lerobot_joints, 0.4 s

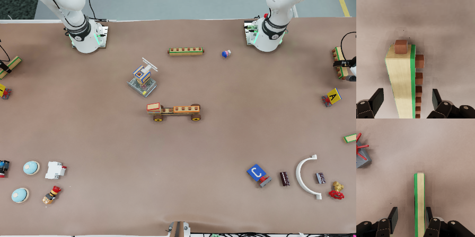R joints -23 21 -40 -140 36 152 -60, 188 -960 32, 3 2 -100, -55 -84 -3, 48. L joints 24 20 29 -139 23 138 37, 166 914 27, -49 3 -87, -5 -100 0, 77. Camera 861 37 1038, -35 -2 -94, -1 100 -2
{"right_j1.pos": -22.9, "right_j2.pos": 21.5, "right_j3.pos": -40.4, "right_j4.pos": -140.3, "right_j5.pos": 36.4, "right_j6.pos": 151.9, "right_j7.pos": -60.2, "right_grip.pos": 55, "left_j1.pos": 23.9, "left_j2.pos": 19.7, "left_j3.pos": 29.1, "left_j4.pos": -138.6, "left_j5.pos": 22.8, "left_j6.pos": 138.2, "left_j7.pos": 36.8, "left_grip.pos": 88}

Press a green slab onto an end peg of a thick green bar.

{"right_j1.pos": -24.4, "right_j2.pos": 25.4, "right_j3.pos": -38.5, "right_j4.pos": -138.3, "right_j5.pos": 37.8, "right_j6.pos": 153.3, "right_j7.pos": -61.2, "right_grip.pos": 55, "left_j1.pos": 24.4, "left_j2.pos": 21.0, "left_j3.pos": 29.1, "left_j4.pos": -139.1, "left_j5.pos": 23.0, "left_j6.pos": 139.9, "left_j7.pos": 36.8, "left_grip.pos": 87}
